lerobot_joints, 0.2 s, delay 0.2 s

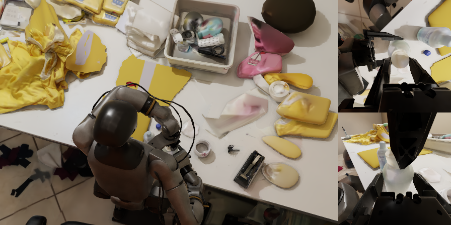R joints 42 -43 12 -13 23 -36 33, 136 -122 60, 65 71 -25, 74 -67 1, 60. L joints -117 -3 -94 12 -9 -28 -69, 139 -120 106, 1 0 -100, 61 79 0, 36. Camera -420 -282 1559, 42 13 -90, 29 -96 0
{"right_j1.pos": 42.0, "right_j2.pos": -43.2, "right_j3.pos": 12.4, "right_j4.pos": -13.2, "right_j5.pos": 22.5, "right_j6.pos": -36.2, "right_j7.pos": 33.0, "right_grip.pos": 73, "left_j1.pos": -116.8, "left_j2.pos": -3.0, "left_j3.pos": -94.1, "left_j4.pos": 11.5, "left_j5.pos": -9.3, "left_j6.pos": -27.8, "left_j7.pos": -68.9, "left_grip.pos": 44}

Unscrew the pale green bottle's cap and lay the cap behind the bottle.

{"right_j1.pos": 42.0, "right_j2.pos": -43.2, "right_j3.pos": 12.4, "right_j4.pos": -13.2, "right_j5.pos": 22.6, "right_j6.pos": -36.2, "right_j7.pos": 33.0, "right_grip.pos": 54, "left_j1.pos": -119.5, "left_j2.pos": -2.7, "left_j3.pos": -91.8, "left_j4.pos": -1.0, "left_j5.pos": -31.0, "left_j6.pos": 29.1, "left_j7.pos": -66.0, "left_grip.pos": 27}
